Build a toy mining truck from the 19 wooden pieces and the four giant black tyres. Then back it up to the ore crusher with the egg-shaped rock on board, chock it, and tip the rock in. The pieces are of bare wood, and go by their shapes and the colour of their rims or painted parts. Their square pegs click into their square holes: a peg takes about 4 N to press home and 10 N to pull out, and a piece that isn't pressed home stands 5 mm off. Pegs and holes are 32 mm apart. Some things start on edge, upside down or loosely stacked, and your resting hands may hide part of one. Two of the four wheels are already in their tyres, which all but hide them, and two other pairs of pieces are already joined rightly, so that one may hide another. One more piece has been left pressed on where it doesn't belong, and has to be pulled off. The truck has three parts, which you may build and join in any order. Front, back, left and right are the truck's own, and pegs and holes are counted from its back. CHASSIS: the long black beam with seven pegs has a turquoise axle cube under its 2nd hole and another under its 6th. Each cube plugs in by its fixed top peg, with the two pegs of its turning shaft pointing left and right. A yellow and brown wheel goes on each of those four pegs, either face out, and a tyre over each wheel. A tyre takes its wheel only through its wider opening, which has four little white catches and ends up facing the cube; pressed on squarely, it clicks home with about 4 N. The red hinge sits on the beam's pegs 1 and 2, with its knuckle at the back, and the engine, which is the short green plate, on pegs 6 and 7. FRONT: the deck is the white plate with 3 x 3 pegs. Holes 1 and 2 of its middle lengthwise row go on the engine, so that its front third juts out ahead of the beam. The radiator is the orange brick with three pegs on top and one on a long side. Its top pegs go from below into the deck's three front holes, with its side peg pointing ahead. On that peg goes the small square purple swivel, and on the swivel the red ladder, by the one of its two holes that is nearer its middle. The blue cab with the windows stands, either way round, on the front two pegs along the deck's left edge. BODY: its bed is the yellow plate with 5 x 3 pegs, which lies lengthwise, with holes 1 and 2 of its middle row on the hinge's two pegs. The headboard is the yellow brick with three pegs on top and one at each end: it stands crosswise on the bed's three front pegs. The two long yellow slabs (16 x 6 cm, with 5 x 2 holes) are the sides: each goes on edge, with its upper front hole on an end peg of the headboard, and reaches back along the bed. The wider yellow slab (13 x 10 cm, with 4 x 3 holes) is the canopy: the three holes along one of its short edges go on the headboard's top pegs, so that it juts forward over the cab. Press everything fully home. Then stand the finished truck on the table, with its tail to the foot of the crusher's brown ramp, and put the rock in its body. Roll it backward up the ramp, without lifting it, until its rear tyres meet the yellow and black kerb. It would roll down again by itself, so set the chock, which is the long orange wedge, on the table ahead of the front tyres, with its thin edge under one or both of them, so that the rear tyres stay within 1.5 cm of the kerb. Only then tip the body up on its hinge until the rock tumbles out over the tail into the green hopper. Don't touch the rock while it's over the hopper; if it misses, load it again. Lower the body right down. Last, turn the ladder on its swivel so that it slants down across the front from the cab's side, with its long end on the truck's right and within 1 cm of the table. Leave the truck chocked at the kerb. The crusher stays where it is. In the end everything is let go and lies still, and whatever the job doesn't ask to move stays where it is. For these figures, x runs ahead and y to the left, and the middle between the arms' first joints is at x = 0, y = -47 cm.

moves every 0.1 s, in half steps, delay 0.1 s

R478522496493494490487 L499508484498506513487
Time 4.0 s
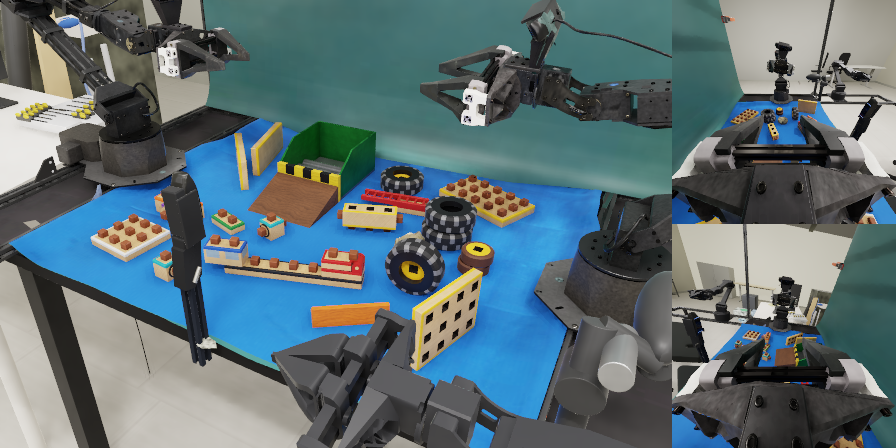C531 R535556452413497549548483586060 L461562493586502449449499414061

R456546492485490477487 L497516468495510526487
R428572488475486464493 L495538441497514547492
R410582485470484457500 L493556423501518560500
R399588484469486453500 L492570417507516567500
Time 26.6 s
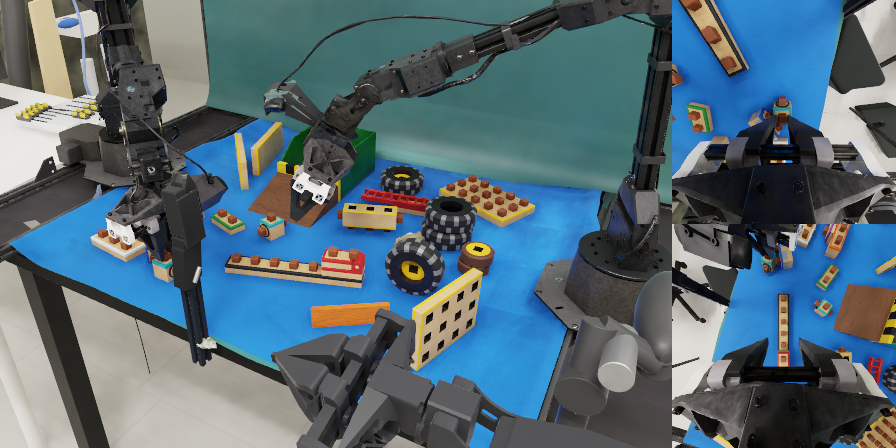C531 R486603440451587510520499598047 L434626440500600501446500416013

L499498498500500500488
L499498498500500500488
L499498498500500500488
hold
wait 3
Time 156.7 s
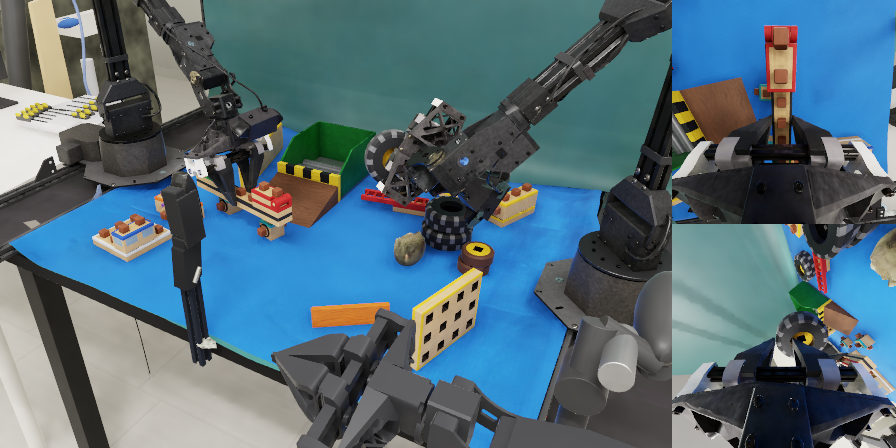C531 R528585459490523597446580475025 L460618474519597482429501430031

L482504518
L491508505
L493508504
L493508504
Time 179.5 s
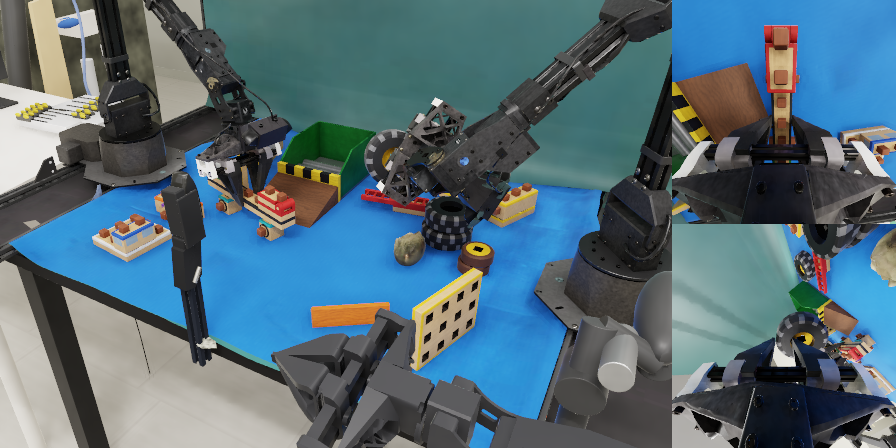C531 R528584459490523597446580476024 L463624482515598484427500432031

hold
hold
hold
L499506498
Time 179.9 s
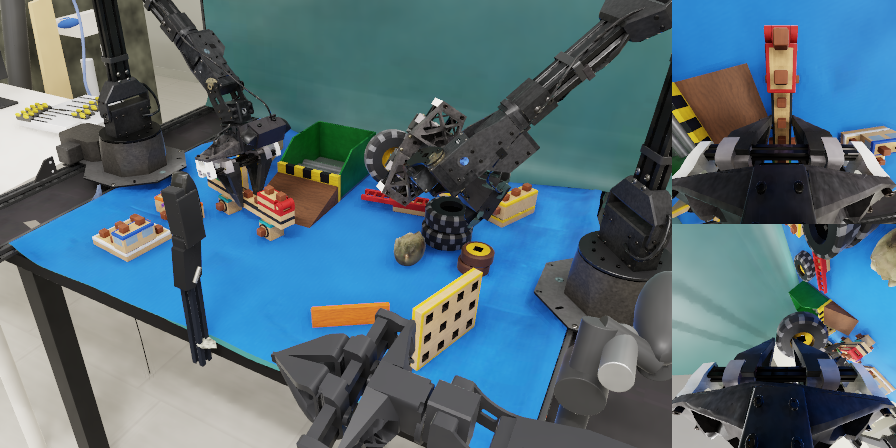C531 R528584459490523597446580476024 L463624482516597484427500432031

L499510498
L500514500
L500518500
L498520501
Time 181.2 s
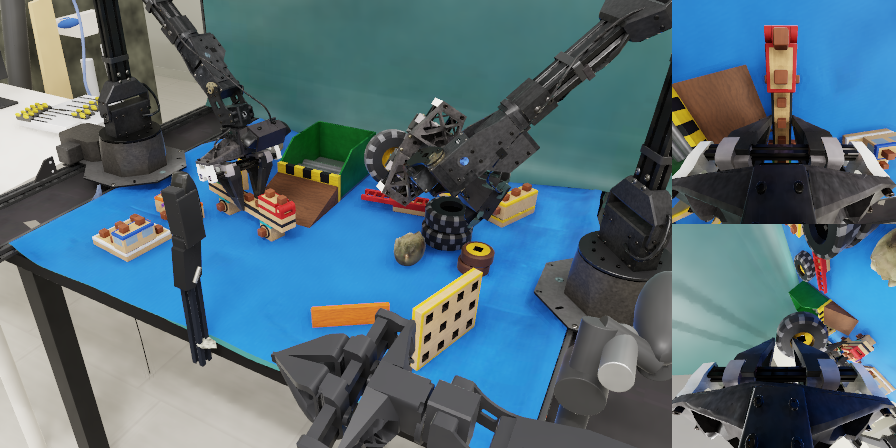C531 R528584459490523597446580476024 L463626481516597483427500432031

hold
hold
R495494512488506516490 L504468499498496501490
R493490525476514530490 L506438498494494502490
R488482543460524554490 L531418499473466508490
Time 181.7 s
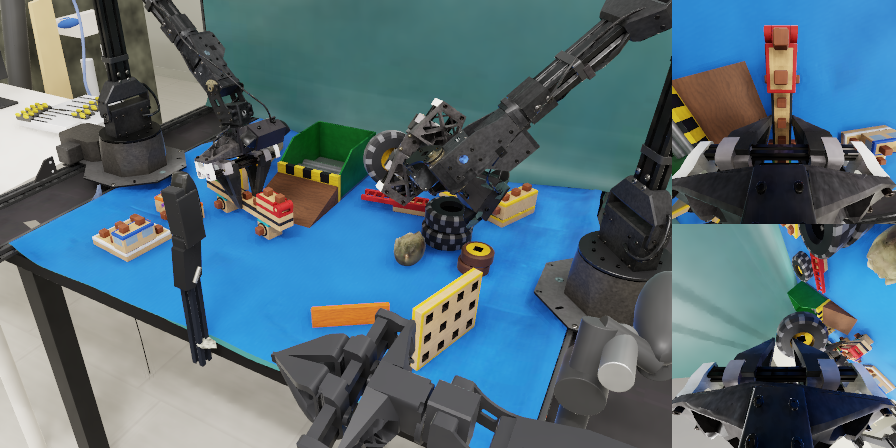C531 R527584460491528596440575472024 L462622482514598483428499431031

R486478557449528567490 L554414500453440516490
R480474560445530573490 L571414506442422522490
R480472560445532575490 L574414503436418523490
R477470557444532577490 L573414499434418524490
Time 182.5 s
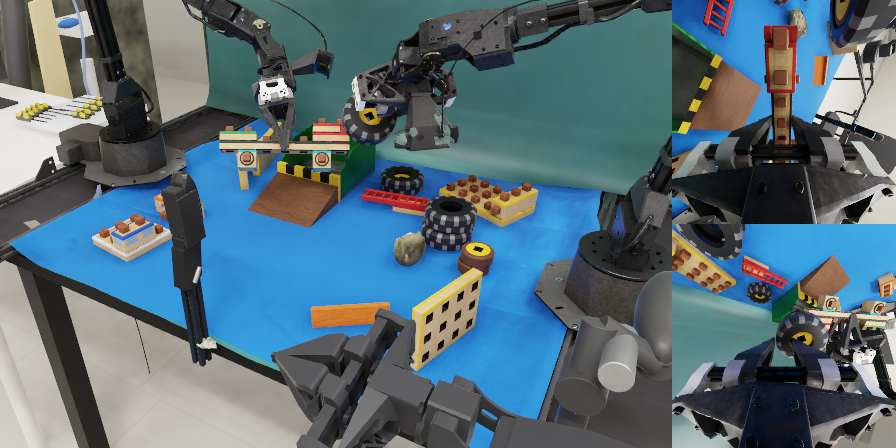C531 R522579479479574563402485485024 L483596484528574439517434427031

R479468535469520551490 L548440500463454509490
R482474518484510530490 L529462498478476502490
R486476508495504518490 L516476497489490499490
R489482503499502511490 L510482497495498497490
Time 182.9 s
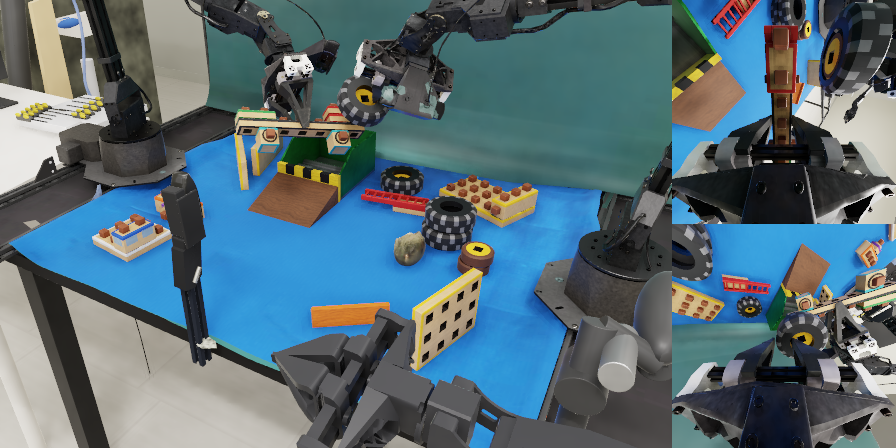C531 R521577483470578555406467496024 L488591484536566435534425443031

R491482505500502508490 L510484497
R492482507500502508490 L508486498
R491484505500502508490 L508486498
R493488504502500506490 L506490498
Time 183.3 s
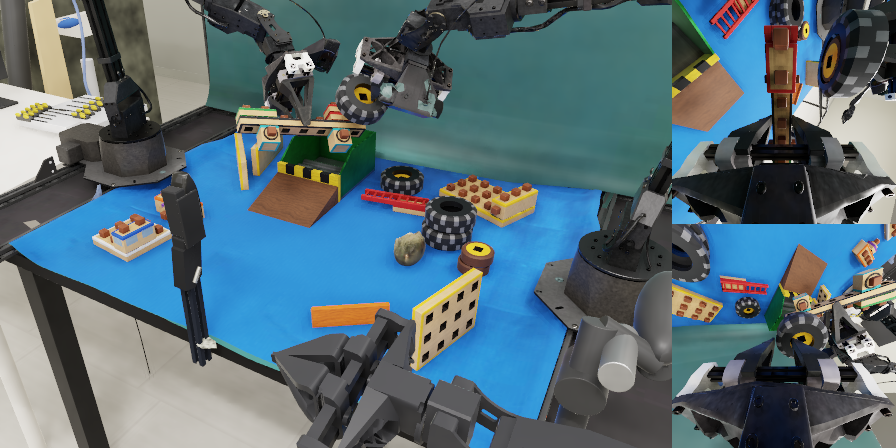C531 R520576483469577555406465496024 L489590484537566434533425444031

R497492505 L506492498
R499494504 L502496499
R501496502
hold
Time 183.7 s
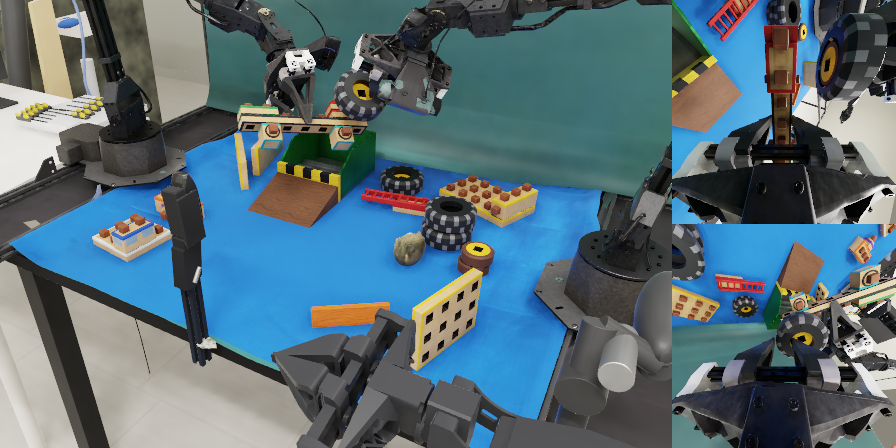C531 R519575484468577556407464496024 L489589483537565434533424444031

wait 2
R495512491
R490522482
R488534472498500501490
R486544467
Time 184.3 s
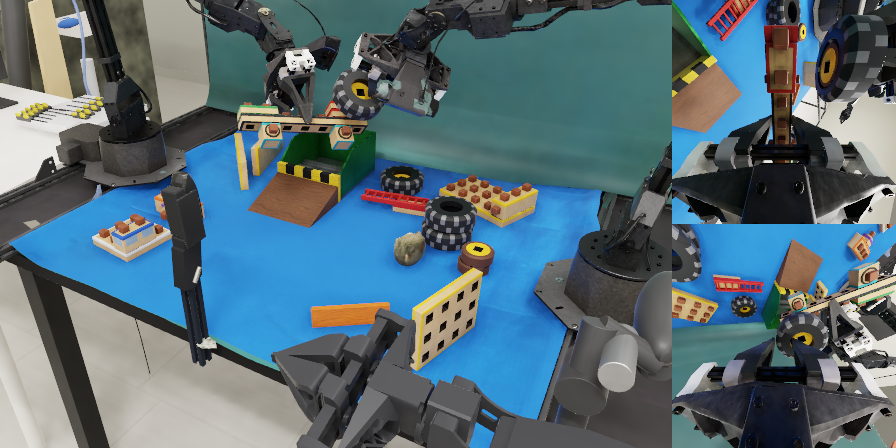C531 R518577482467575556408461497024 L489589483537565434533424444031

R489544472
R493542477
R497536484
R496534487499500496490
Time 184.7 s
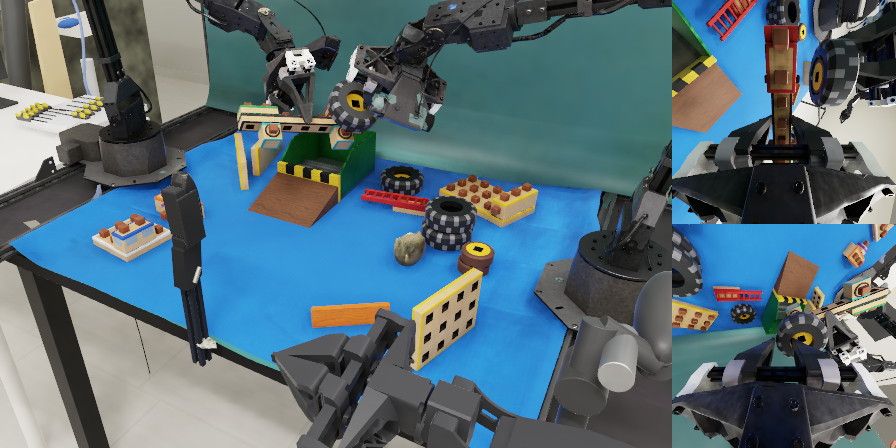C531 R516579479466575556408461497024 L489589483537565434533424444031

R497536489
R496538487
R497536489498498494490
R497532490498498494490
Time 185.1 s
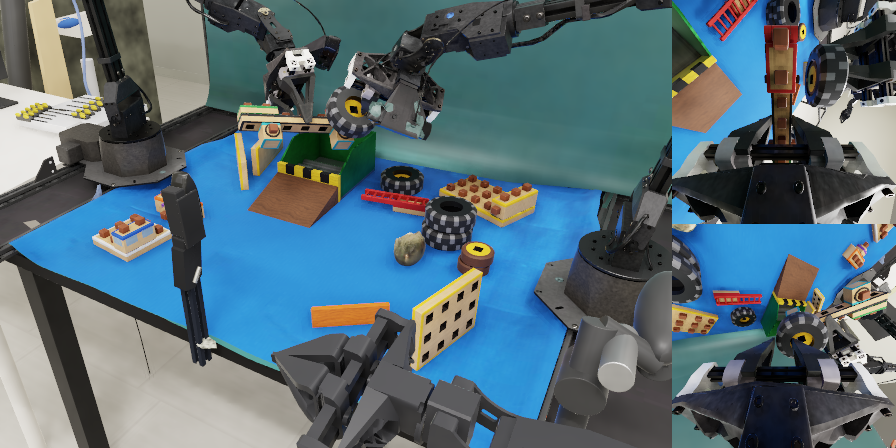C531 R516582478466575557408460497024 L489589483537565434533424444031

R500528492498498494490
R501526496496498495490
R501526496496498495490
R501526498498500494490
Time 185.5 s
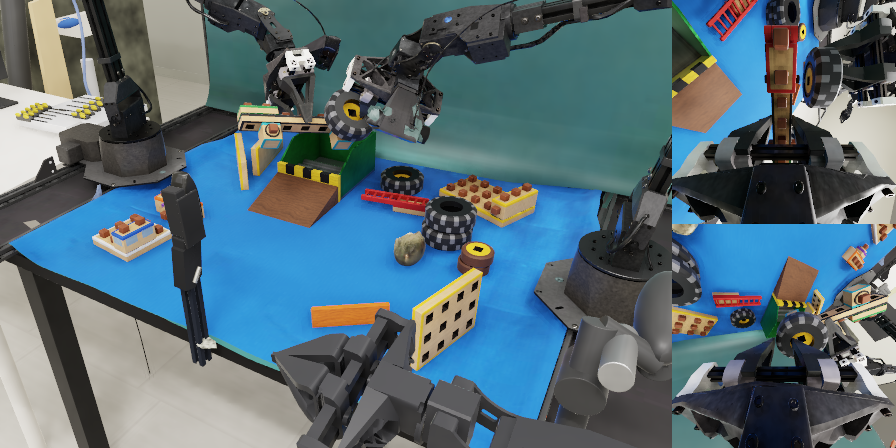C531 R515582478465575557409460497024 L489589483537565434533424444031

R501524498498500494490
R503524497498500494490
R503522497498500494490
R503524495496498495490
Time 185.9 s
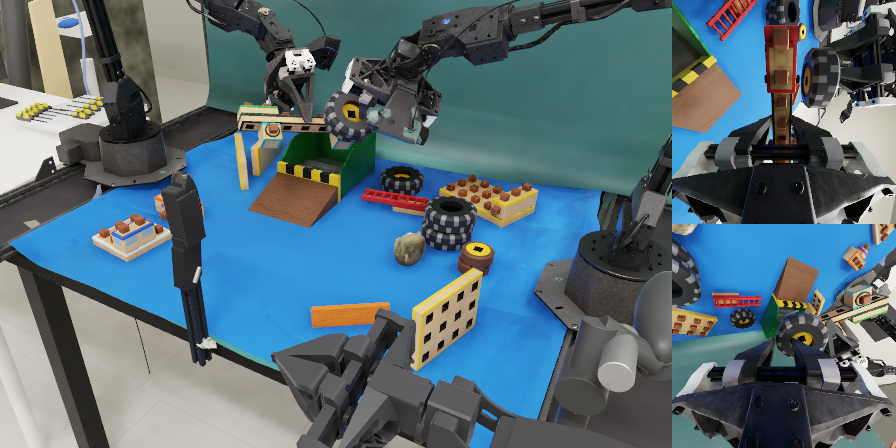C531 R515583478466575557408460497024 L489589483537565434533424444031

R503522495496498495490
R503516495
R501512498
R501506498
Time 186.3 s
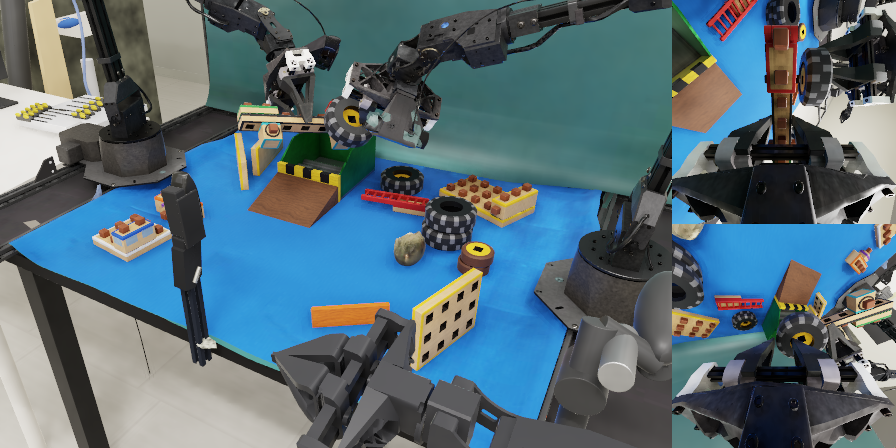C531 R515585478467576556408461497024 L489589483537565434533424444031

hold
hold
hold
hold
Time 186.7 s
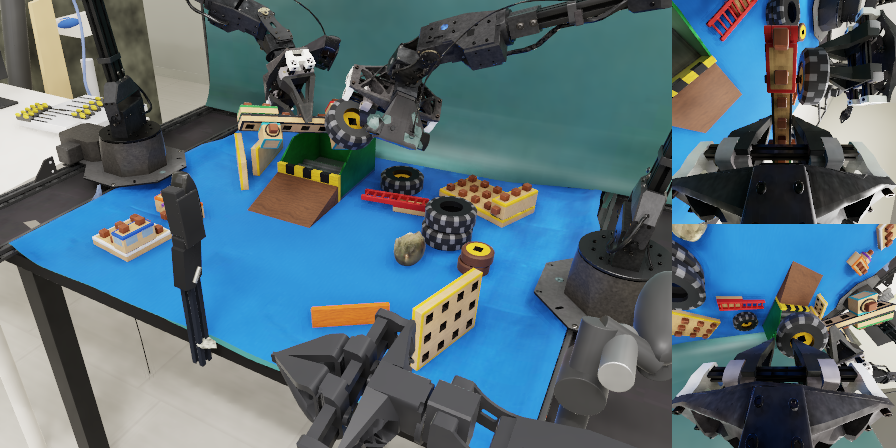C531 R515586478467576555408462497024 L489589483537565434533424444031

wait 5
R499502502
hold
R499502502
R499504502
R499504502
R499504504
R499502504
R499504504
R500504506
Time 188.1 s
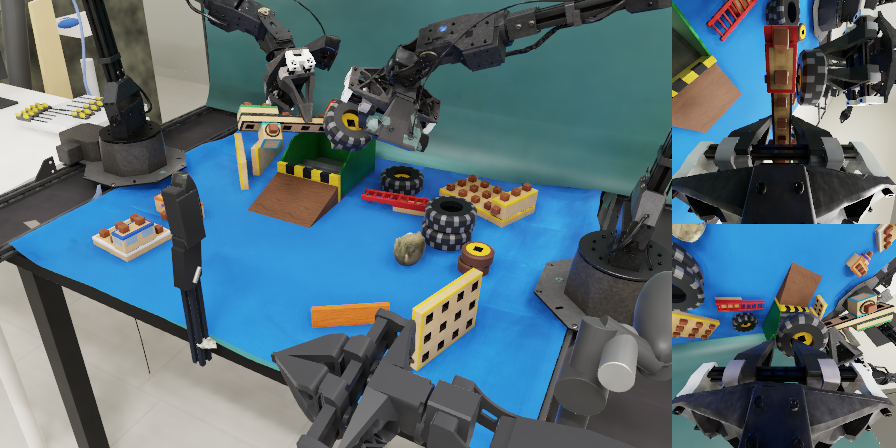C531 R515586478466576555408462496024 L489589483537565434533424444031

R498506509
R500506508
R500506506
R502506506
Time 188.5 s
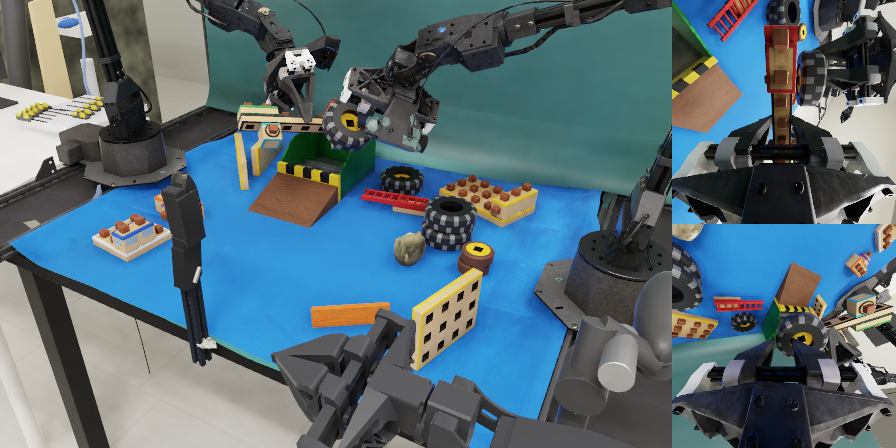C531 R514586478466576556408462496024 L489589484537565434533424444031

R502506506
R502506506
R502506506
R501504504
R501504502
R501502504
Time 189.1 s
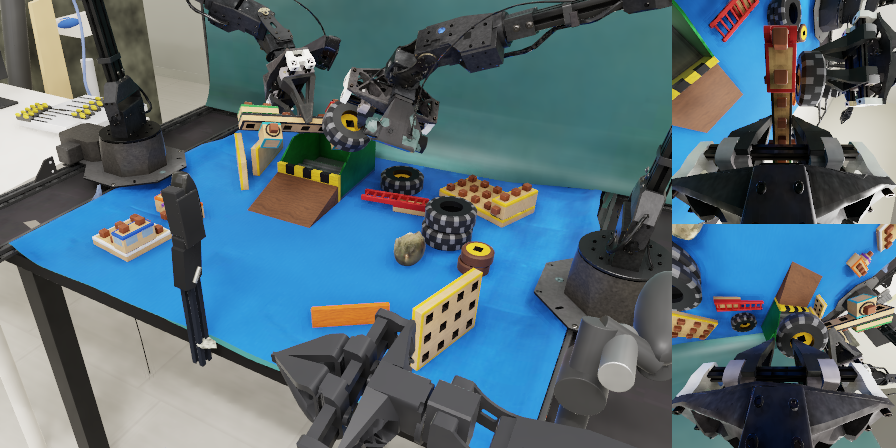C531 R514587478466576555408462496024 L489589484538565434533424444031

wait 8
R505490494
R509480487
R507482488
R503484491
R500484494 L499502502
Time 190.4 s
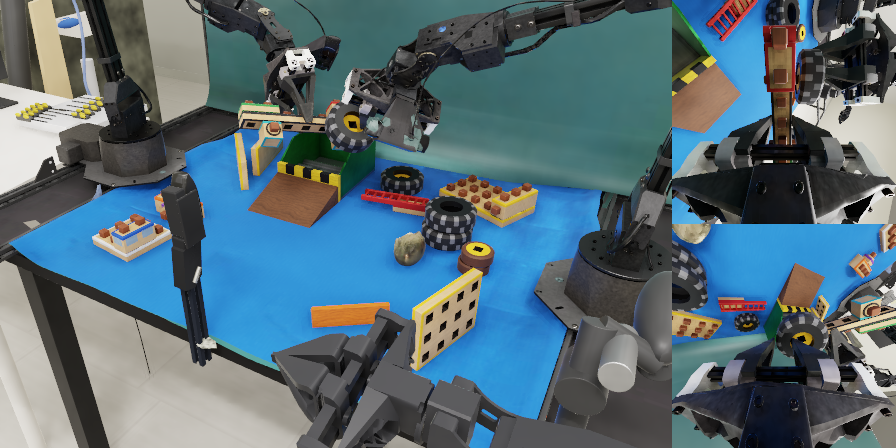C531 R515587477468577555407463497024 L490588483538564434533423445031

R500484494 L499502504
R498484494
R498484494 L499502504
R497486497 L499504504
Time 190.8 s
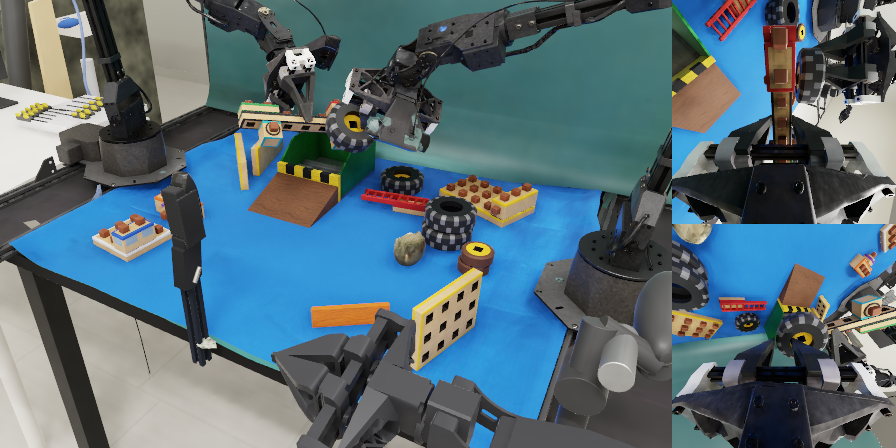C531 R516586477468577555407463498024 L490588483537565433533424444031

R497488497 L501504504
R497492497 L501502504
R498494499 L501502504
hold
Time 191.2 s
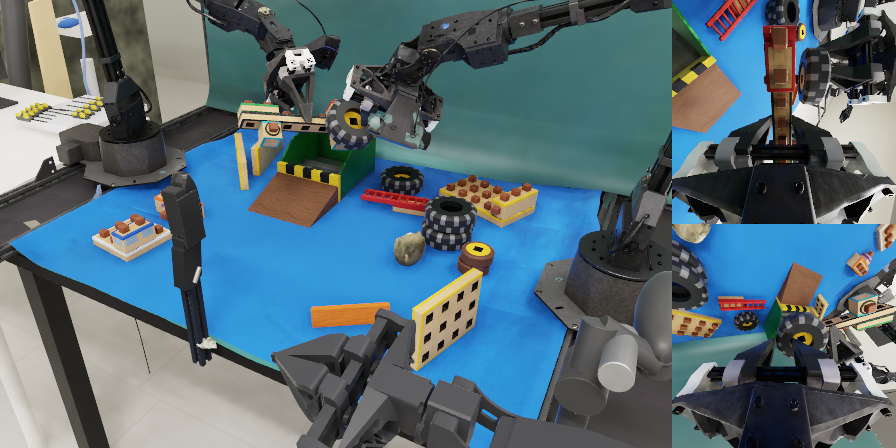C531 R516585477467577555407462497024 L489588483537565434532424444031

hold
R508478514
R517458528502500501490
R524444539501500504490
R527442542
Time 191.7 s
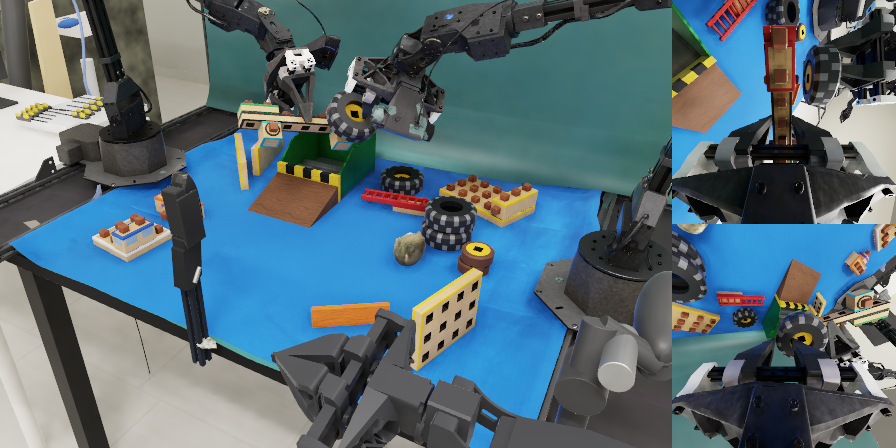C531 R517580480466576555407462495024 L489588483537565434532424444031

R517462528
R508482514
R501494504
hold
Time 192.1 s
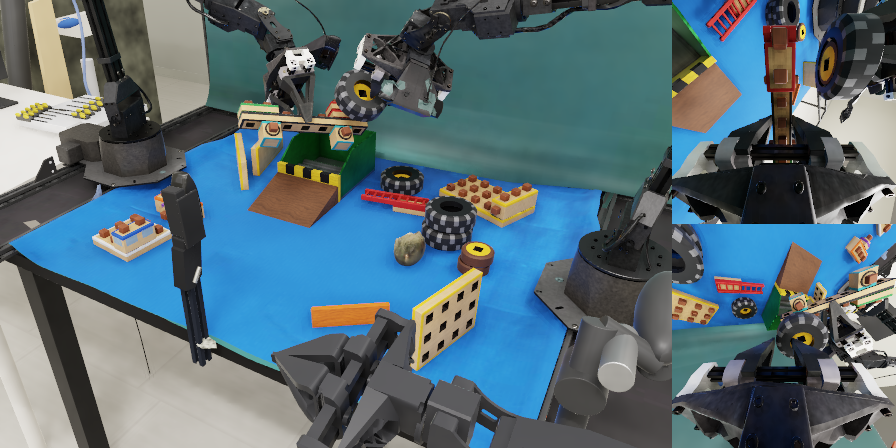C531 R520575483466576555408461496024 L489588483537565434532424444031

R501496502
R501496502
hold
hold
hold
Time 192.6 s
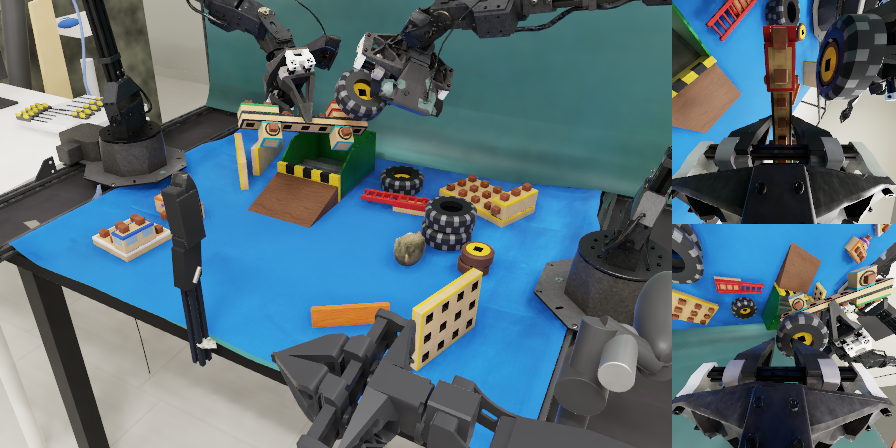C531 R519575483466576555408461496024 L489588483537565434532424444031

hold
R496514495505492494490
R490526486509484487490
R484544475514474477490
R479562465514466471490
R481560472509472474490
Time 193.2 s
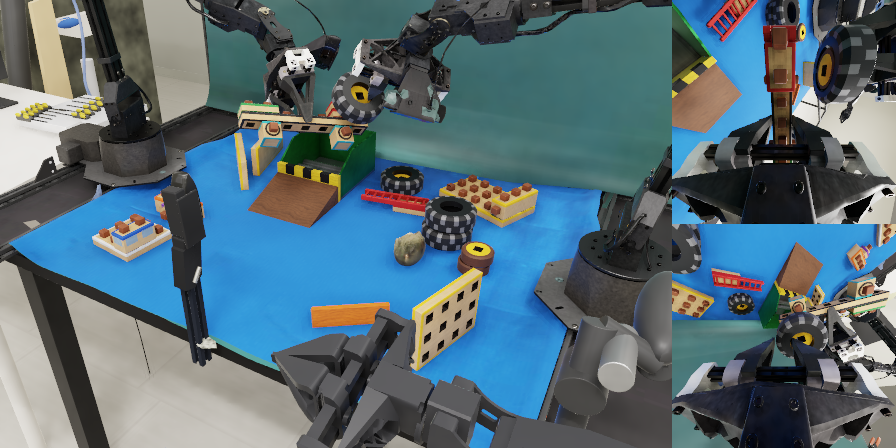C531 R517578481465574557406470481024 L490588483537565434532424444031

R487552483505482482490
R496538493503492489490
R499532496500496492490
R501528496498496494490
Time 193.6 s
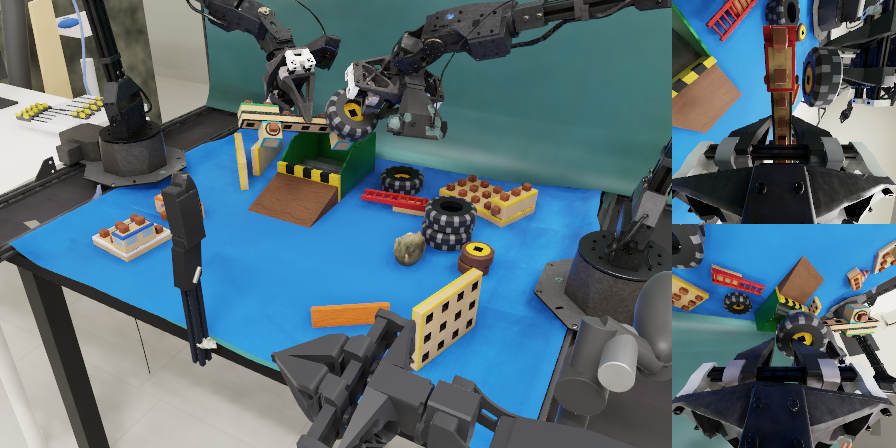C531 R516581480465574558406476474024 L490588483537565434532424444031

R501526496498498494490
R501526496498498494490
R501526498498498494490
R501524498496500495490
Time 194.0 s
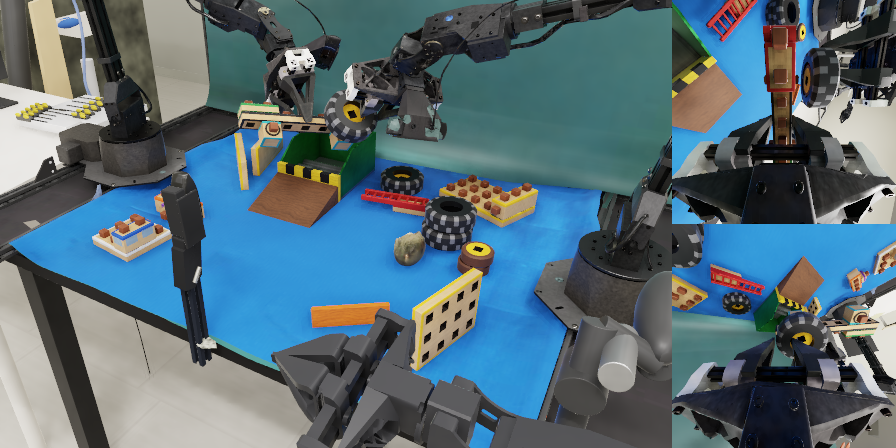C531 R515582480464574558407476473024 L490588483537565434532424444031

R503524497496500495490
R503524497498498494490
R503522497
R501518498
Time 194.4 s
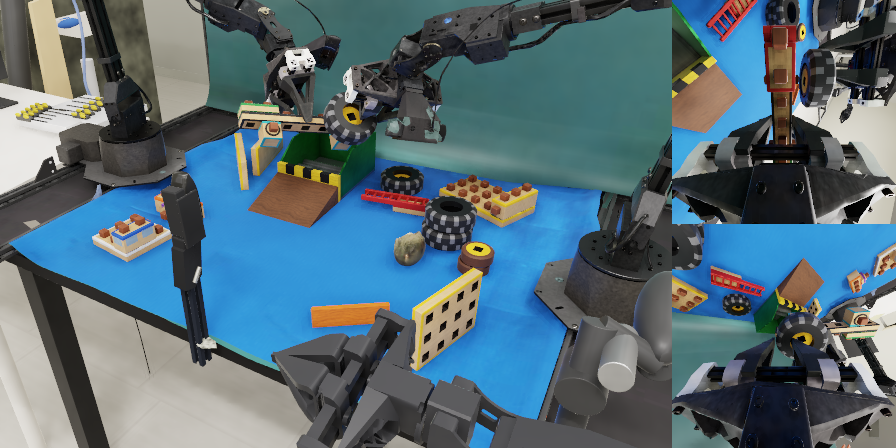C531 R515583480465574557407477473024 L490588483537565434532424444031

R503512497
R501506498
hold
hold
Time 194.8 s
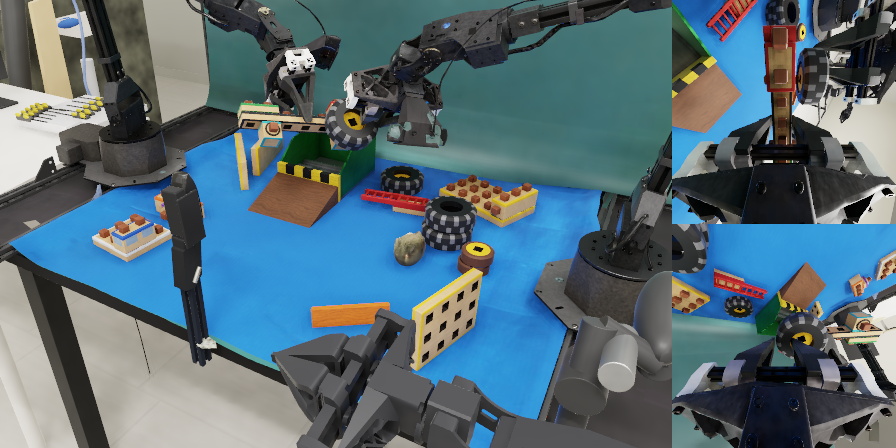C531 R516585480466575557406478473024 L490588483537565434532424444031

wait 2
R498500501
R496500501
R497502503
R497502503
R497500503
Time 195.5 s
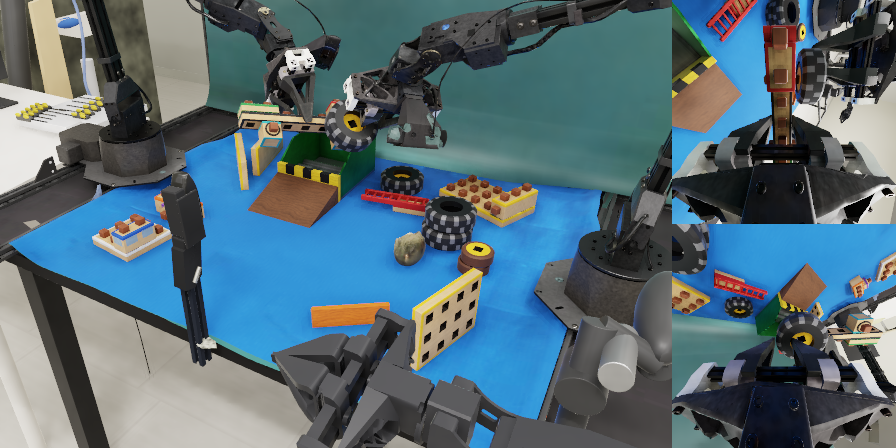C531 R515586480466575556406478473024 L490588484537565434532424444031

R497498503
R497500503
R497500503
R497502505
R496504507
R495504506
R497502505
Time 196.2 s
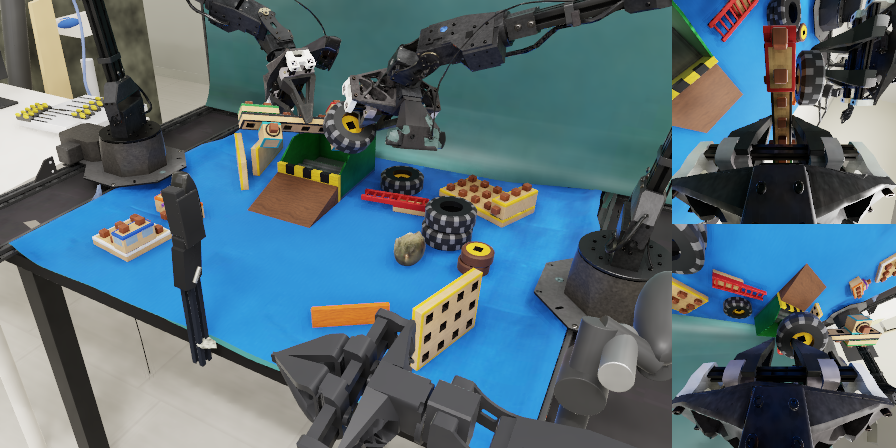C531 R515586480466575556407478472024 L490589484537565434533424444031

R499500504 L499496498
R499500504
R499500504
R499500504
R499500504 L501496498
R499498504 L501496498
L499496496
L499496496
hold
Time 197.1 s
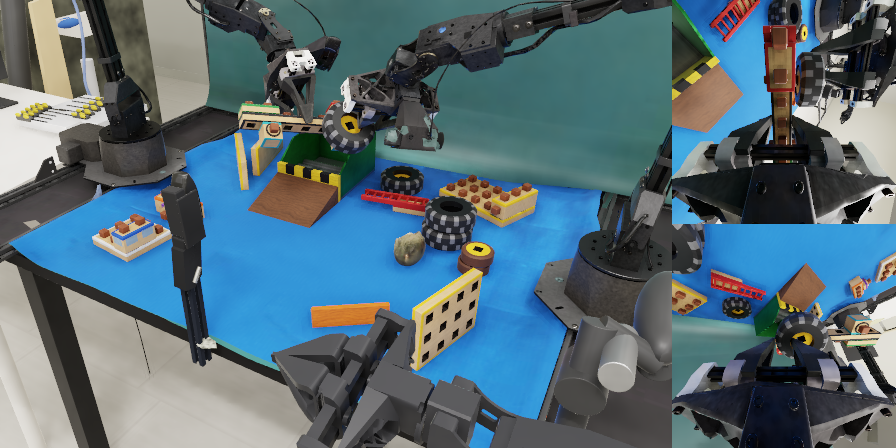C531 R514586480466575556406478472024 L490589484538565434534424444031

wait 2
R507492494 L499498496
R510482484 L499498496
R508484485
R505486488
R502488491 L499502504
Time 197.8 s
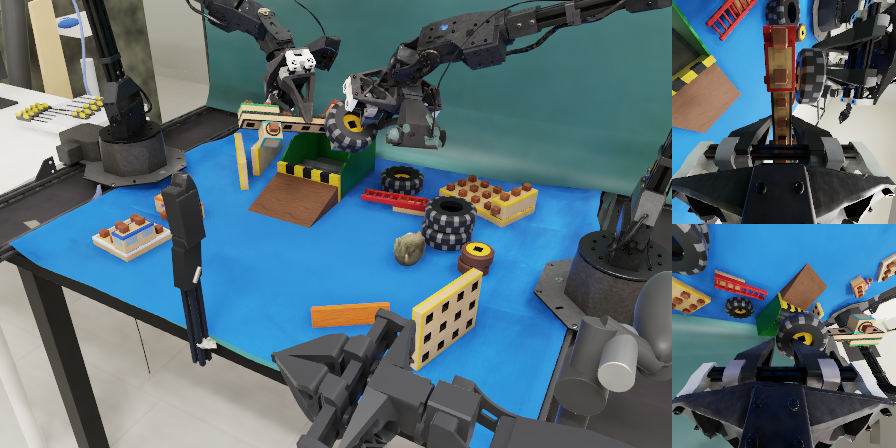C531 R516586479467576556406479473024 L489589483538565433533424445031

R502488491 L501502504
R502488491 L501502504
R502488491 L501502504
R502492493 L501502504
R500496494 L501502504
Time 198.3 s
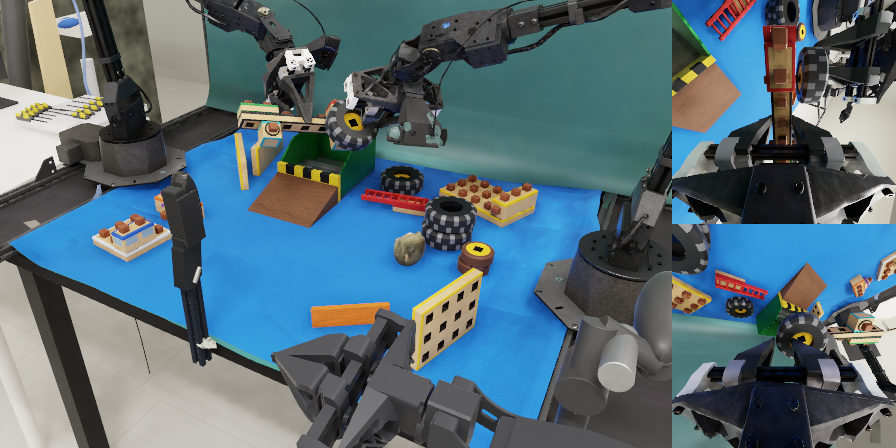C531 R516584479466575557406478473024 L489588483537565434532424444031

R499498496 L501502504
hold
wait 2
R503478511
R505456524
